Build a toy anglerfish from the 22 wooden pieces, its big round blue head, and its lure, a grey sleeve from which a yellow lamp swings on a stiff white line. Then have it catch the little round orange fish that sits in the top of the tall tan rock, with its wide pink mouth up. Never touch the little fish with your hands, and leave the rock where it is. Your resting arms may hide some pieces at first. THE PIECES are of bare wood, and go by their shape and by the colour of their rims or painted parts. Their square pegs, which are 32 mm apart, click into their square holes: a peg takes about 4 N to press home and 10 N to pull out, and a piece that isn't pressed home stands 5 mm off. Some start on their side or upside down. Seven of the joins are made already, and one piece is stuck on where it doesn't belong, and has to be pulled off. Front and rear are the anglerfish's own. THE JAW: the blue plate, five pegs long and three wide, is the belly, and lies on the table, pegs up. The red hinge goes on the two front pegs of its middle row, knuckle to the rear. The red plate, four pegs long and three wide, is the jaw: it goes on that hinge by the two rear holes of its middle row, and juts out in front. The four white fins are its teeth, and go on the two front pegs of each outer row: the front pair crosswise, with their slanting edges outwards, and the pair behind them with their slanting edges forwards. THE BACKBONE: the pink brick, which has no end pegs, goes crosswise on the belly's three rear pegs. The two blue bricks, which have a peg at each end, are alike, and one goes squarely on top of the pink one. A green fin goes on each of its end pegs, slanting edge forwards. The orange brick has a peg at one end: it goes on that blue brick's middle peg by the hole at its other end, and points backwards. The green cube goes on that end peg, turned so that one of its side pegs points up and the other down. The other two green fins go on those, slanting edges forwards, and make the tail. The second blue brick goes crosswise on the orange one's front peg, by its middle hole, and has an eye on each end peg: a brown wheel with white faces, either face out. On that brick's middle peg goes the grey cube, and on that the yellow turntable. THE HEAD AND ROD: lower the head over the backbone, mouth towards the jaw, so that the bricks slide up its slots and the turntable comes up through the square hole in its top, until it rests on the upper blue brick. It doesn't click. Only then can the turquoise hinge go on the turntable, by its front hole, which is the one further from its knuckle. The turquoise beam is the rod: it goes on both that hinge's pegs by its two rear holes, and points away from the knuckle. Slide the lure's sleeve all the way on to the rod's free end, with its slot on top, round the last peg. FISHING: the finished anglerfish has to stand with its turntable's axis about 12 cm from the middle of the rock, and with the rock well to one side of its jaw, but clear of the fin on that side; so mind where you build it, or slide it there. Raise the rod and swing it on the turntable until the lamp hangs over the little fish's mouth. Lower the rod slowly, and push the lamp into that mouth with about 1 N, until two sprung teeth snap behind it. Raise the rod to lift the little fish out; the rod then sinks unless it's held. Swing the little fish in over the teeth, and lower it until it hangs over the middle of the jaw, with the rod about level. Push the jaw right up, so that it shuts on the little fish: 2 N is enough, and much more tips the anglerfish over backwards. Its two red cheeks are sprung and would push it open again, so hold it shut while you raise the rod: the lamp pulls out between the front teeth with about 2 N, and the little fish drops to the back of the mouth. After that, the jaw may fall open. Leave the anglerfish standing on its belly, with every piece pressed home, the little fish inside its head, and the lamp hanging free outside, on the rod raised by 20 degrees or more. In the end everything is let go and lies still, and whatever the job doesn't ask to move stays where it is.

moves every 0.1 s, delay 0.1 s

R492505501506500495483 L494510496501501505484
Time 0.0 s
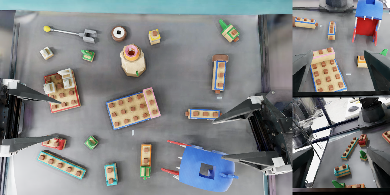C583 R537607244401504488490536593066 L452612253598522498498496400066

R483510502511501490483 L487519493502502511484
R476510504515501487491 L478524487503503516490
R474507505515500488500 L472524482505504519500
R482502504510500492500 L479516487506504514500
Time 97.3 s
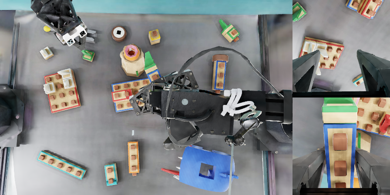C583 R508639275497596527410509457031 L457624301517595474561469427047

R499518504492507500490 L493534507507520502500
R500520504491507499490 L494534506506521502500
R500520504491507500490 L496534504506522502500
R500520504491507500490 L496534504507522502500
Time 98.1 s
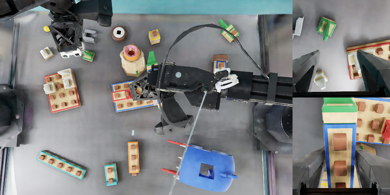C583 R507649278498599510405501470031 L453645307505599487515486402047

R500520501491508499490 L495534503507522502500
R501515500494505499490 L497523501504514501500
R501514500495504499490 L497521500503512501500
R500513500495504500490 L497521500503513501500
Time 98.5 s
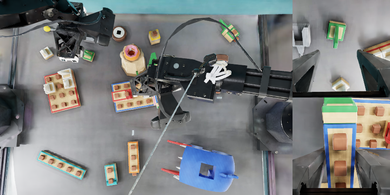C583 R507653278498600502403499476031 L451654308502600494491494401047

R500514500495504499490 L497522499504513502500
R500512500496503499490 L498517498502510502500
R501510499497502499490 L499515497501507501500
R501509499 L499514498501505501500
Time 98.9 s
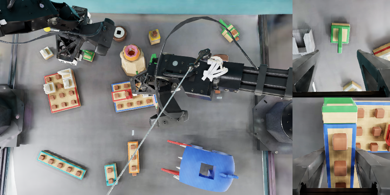C583 R507656278498600499402498479031 L451659309501600498478499402047

R501509500 L498514497500504501500
R500509500 L498514497500504502500
R501509500 L499513497500504501500
R501509500 L499513497500504501500
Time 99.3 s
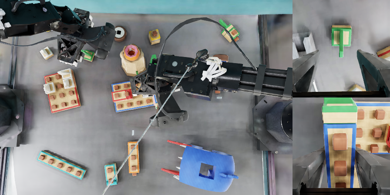C583 R507657278498600499402497479031 L450663309501600500473500404047

R501508500 L498511497500503501500
R500507500 L499508497
R501506500 L499506497
R500505500 L498505496
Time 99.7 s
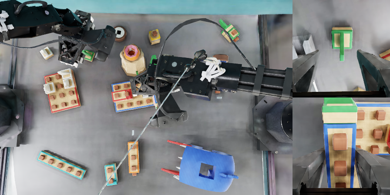C583 R507658278498600499402497479031 L450665310501600501471501404047

R501505500 L499504496
R500505500 L498504496
R500504500 L499504497
R500503500 L499503499
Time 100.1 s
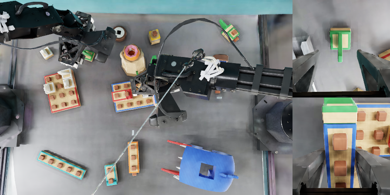C583 R507659278498600498402498480031 L450665309501600500471501404047

R500501500
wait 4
R500501500
R500502500
R500504500
